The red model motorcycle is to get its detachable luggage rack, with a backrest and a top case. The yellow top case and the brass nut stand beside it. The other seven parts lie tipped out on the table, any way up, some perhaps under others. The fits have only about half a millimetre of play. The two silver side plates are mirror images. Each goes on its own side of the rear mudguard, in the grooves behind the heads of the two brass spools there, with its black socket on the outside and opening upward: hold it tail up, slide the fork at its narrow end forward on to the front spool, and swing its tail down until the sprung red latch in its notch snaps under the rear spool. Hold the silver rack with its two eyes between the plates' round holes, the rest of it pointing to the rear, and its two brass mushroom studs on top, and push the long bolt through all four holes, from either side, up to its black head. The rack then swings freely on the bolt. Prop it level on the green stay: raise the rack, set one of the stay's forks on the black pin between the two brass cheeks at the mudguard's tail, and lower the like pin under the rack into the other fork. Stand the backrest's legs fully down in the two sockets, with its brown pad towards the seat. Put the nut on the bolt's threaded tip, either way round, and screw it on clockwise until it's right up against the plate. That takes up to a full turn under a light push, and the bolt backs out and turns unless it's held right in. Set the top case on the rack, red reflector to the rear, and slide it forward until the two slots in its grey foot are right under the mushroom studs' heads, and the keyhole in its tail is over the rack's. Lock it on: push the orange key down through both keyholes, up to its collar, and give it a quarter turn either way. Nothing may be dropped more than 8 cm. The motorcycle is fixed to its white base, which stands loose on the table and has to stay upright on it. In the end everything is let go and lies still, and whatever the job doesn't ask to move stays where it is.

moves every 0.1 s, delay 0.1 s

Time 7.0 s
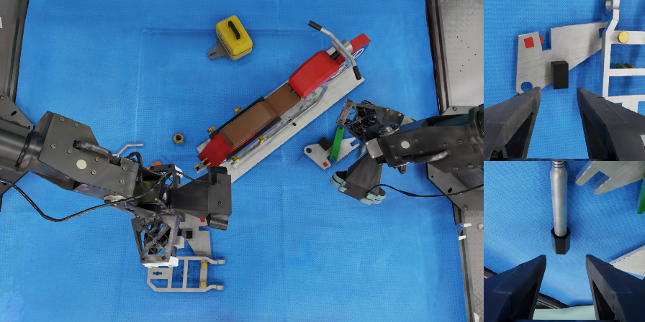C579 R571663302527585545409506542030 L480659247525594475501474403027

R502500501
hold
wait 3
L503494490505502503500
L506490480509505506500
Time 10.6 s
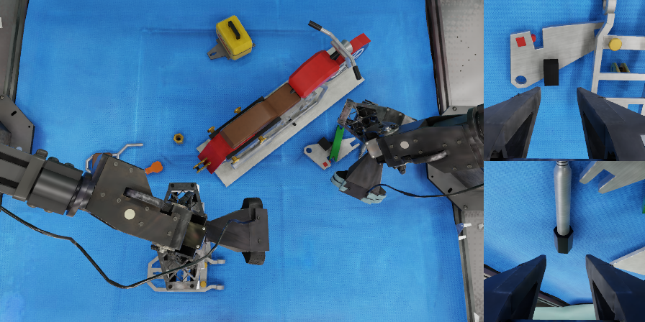C579 R572663303528584546409507542030 L482658244500600493502493400027

L494516504
L494517505
L494514505
L495511504
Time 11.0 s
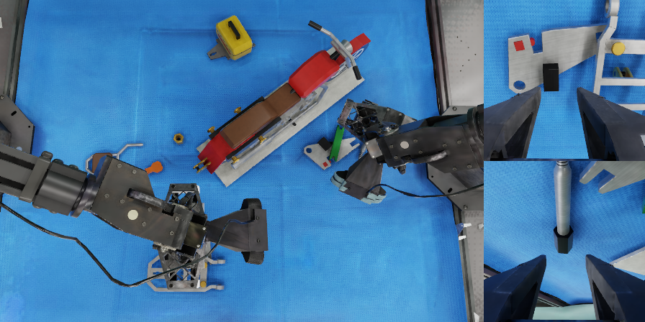C579 R572663303528584546409507542030 L482660244500600493502493400027

L495509504
L495509505
L495508505
L495508504
L497506504
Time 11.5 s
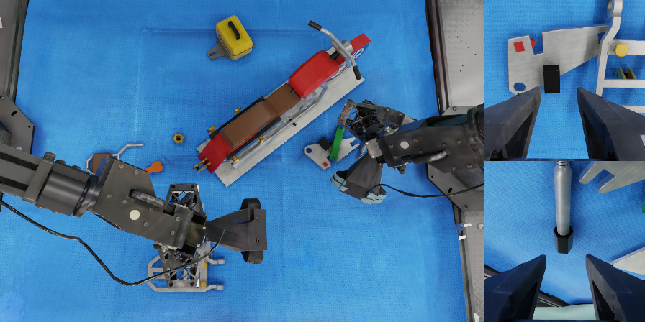C579 R572663303528584546409507542030 L482662244499600493501493400027

L498504503
L498502501
hold
hold
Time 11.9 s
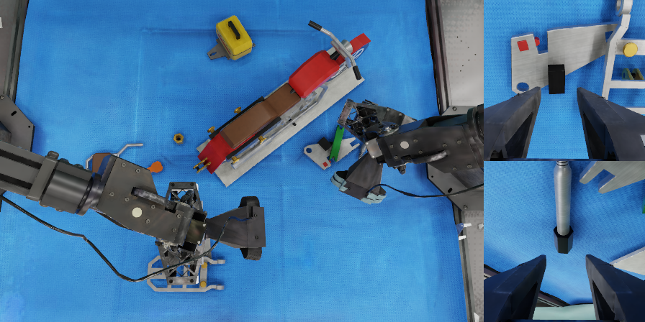C579 R572663303528584546409507542030 L481663245498600493502493400027

hold
R502506501501500502500 L499505498502500498500
R503511502502500504500 L498509498503501498500
R505513501503500505500 L497511496504501497500
R504510500502500503500 L497509495503501498500
R503508500 L498507496
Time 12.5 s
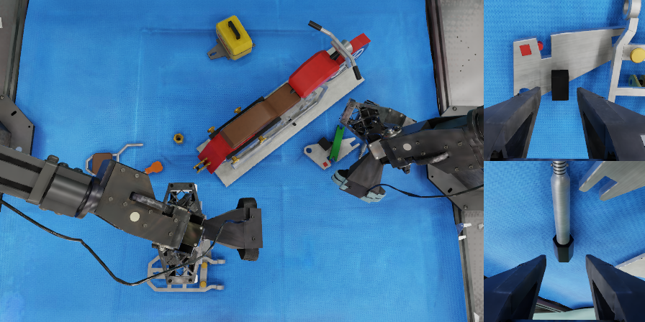C579 R573666304524585548410501543030 L481666245501600496501496400027

R503508502 L499506498502501500500
R503508503 L500506500
R504508504 L500506500502500499500
R504507505 L500506500
